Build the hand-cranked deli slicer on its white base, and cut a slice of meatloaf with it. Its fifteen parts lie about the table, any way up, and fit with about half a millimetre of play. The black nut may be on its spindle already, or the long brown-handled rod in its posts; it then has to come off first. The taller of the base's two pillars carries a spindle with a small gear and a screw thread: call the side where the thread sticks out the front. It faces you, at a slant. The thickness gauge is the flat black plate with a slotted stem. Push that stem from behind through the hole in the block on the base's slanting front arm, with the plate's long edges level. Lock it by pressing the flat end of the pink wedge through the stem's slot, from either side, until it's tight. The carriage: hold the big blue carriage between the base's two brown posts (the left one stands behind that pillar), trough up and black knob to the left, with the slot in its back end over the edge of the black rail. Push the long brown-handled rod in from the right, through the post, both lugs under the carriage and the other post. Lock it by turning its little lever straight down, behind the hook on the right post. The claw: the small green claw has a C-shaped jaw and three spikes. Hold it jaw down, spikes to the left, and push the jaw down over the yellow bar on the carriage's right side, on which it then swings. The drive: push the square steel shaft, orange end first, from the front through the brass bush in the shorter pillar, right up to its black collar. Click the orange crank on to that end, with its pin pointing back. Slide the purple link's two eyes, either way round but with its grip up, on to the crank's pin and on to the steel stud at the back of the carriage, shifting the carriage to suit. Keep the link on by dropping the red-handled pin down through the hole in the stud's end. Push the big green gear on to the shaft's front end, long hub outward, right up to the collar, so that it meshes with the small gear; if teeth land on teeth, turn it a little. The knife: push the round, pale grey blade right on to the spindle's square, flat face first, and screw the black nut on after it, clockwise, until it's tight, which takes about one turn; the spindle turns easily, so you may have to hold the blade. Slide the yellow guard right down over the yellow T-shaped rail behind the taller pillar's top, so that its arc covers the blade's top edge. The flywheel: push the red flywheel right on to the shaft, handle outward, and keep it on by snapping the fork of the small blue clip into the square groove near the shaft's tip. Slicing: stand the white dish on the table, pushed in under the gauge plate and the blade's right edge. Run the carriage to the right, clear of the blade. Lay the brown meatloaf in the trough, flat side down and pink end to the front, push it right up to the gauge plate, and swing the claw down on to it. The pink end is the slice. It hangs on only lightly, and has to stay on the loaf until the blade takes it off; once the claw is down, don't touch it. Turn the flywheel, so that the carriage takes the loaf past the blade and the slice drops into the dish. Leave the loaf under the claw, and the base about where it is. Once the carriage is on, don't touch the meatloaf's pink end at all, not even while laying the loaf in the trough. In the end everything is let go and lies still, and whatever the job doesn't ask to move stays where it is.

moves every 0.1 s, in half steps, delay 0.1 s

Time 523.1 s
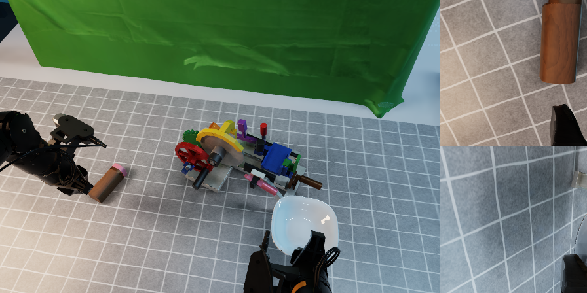C555 R535643293515574565519433572006 L430640329508598516586501449022

R429508488503506495500
R430508494503506495500
R430508504504506497500
R428510517502508498500
R431512522502508498500
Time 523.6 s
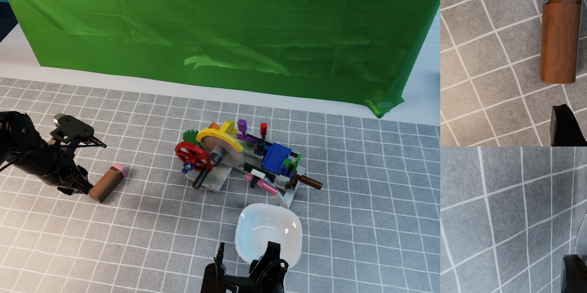C555 R519646292515574566519433571006 L430640329508598516586501449022

R437516535501508496500
R443520546501506496500
R452518551501506496500
R481516564501506496500
R507512576501506496500
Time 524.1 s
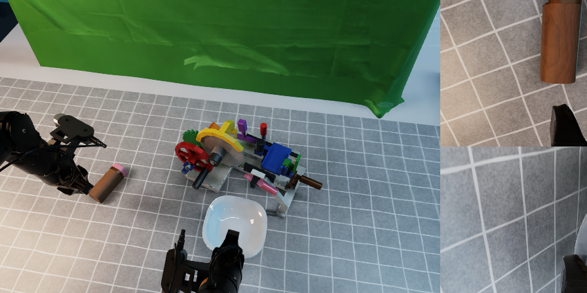C555 R505650300516574566520433571006 L430640329508598516586501449022

R522512579501504496500
R516506558
R514502548
R514498546
R512498547
